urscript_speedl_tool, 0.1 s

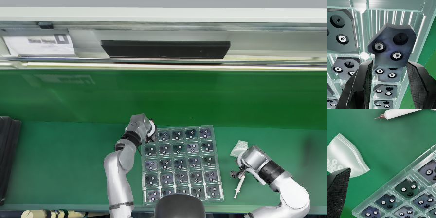R 266 969 166, 0 100 0, -68 0 -73, 82. L -55 1023 299, 25 97 2, -10 1 100, 33. Camera 1057, -1 93 37, 100 1 0

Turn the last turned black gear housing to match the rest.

speedl(in_tool([0.000, 0.000, 0.000, 0.00, 0.00, 0.00]), a=5) # right
rq_move(1) # right
speedl(in_tool([0.000, 0.000, 0.000, 0.00, 0.00, 0.00]), a=5) # left
rq_move(184) # left
